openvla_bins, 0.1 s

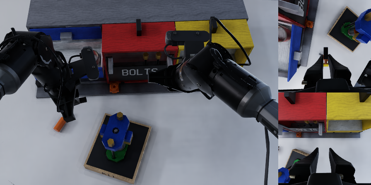R 97 -28 691, -6 6 100, 100 -1 6, 27. L -155 17 710, 15 43 89, 29 84 -46, 11. Camera 755, 0 -48 -88

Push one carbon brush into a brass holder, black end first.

128 128 128 128 128 128 69 130 134 127 127 137 140 14
